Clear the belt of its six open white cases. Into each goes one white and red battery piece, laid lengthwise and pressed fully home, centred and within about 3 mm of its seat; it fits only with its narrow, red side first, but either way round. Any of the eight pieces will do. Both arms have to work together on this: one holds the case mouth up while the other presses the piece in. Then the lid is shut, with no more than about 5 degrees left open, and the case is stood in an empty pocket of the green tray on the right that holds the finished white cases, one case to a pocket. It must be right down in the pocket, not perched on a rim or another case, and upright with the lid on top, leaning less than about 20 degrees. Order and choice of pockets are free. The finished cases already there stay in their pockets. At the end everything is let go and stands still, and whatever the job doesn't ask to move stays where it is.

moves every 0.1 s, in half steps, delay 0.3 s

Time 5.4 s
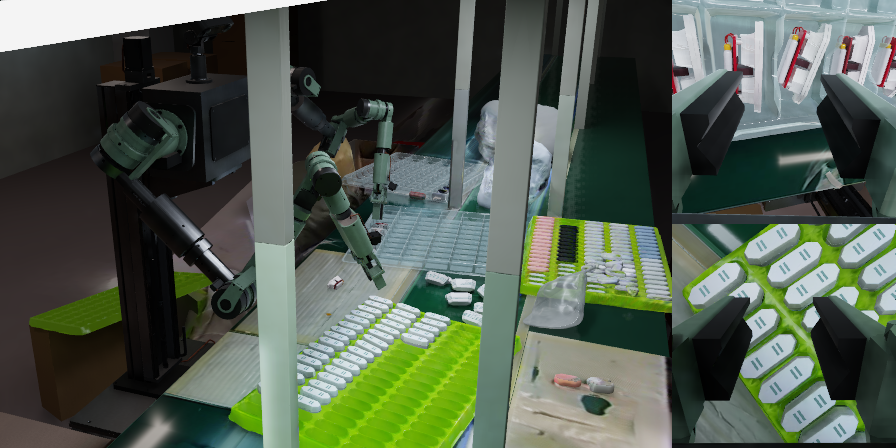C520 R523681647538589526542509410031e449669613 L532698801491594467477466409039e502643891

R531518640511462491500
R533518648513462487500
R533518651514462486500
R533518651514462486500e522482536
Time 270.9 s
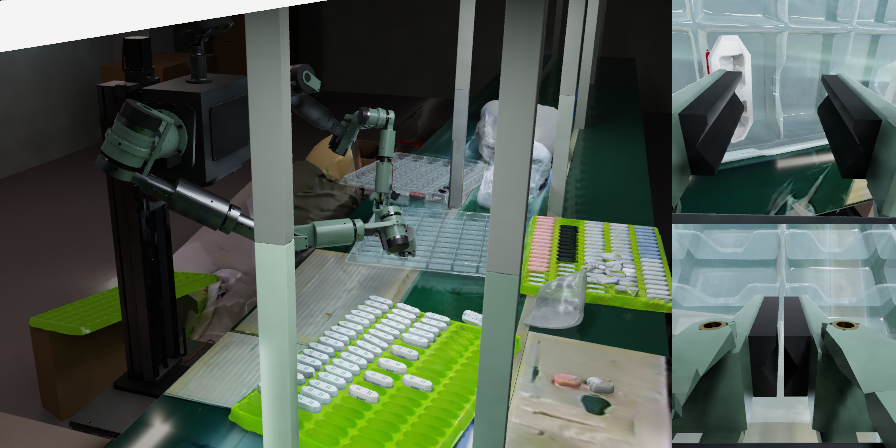C520 R548706745519564574597500475002e462655648 L533702788491594467476466409040e513641886

L518486502522502493487e557504448
L534490504543502488487e604506393
L517492508563502482491
L491498516577502478500
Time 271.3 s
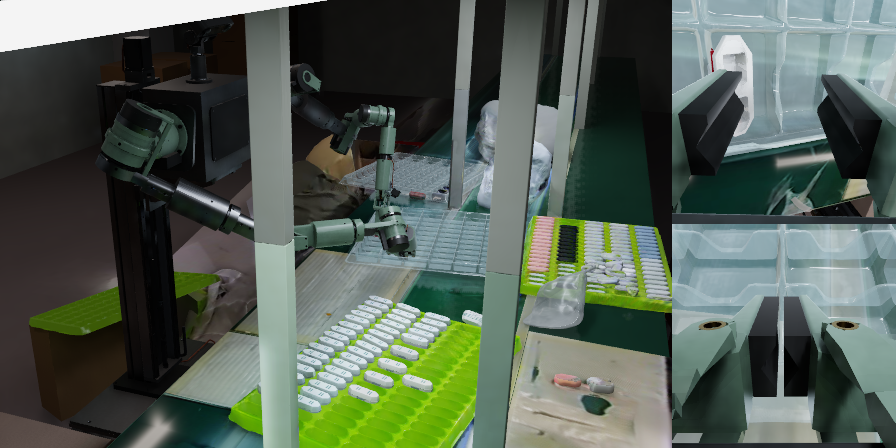C520 R548706745519564574597500475002e462655648 L534700790492596475476474406036e519640878

L491504508551506483500
L493510504523506492500
L496508505511500498500
Le494512492
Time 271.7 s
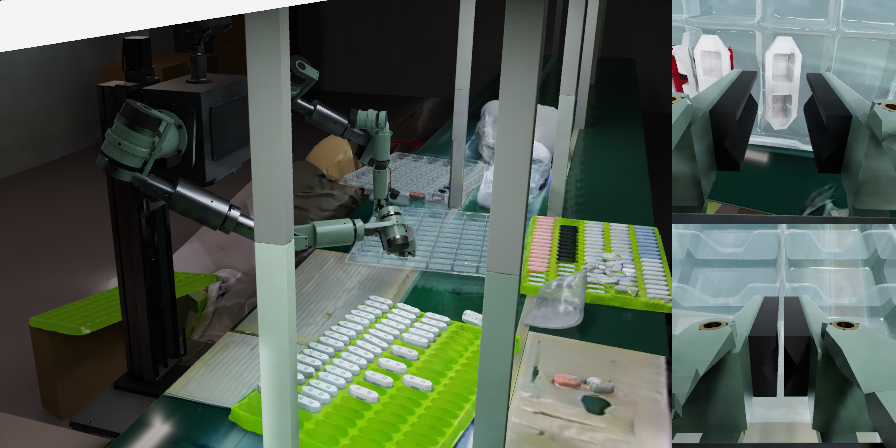C520 R548706745519564574597500475002e462655648 L534700793503599516475516405025e537642853

Le494510499
hold
hold
hold
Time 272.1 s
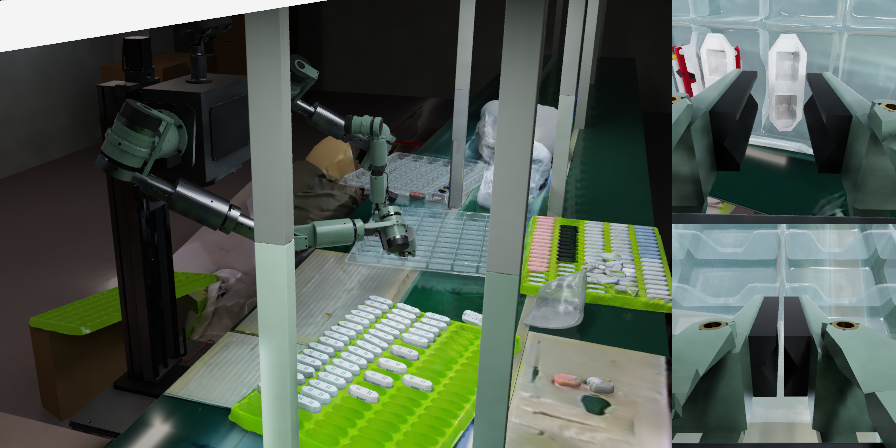C520 R548706745519564574597500475002e462655648 L534701794506597524475524406025e538644845

R498500501500500500514 L497506502
R498500501500500500514 L496512505
R500500500500500500513 L498514504
R500500500500500500505 L498514501
R500494500 L498512501e486518504
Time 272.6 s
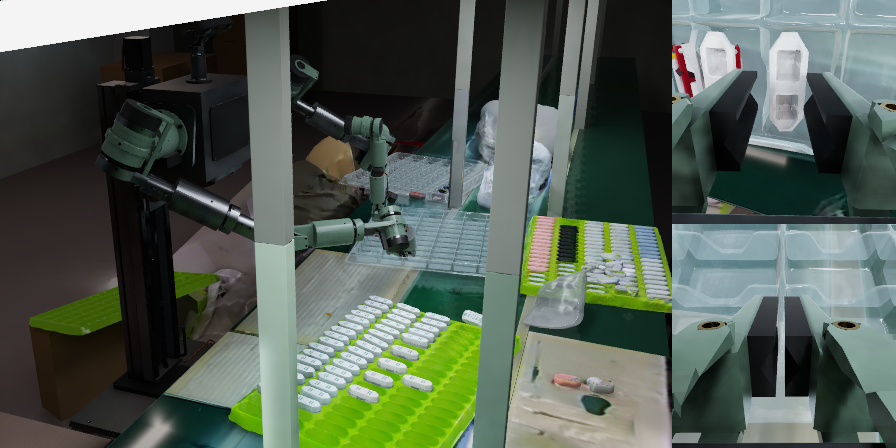C520 R548706745519564574597500475011e462655648 L534702794506597524475525406025e538645845

R502490499 L498508501e485518503
R503476491 L500504500
R503464483 L500502500
R502458463
